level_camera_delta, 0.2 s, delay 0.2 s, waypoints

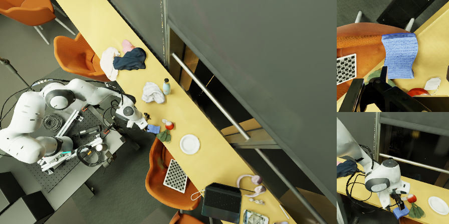R -173 1264 193, 27 96 -10, 16 6 98, 87. Camera 1352, -1 97 23, 100 1 0

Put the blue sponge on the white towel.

R509497481505511498499
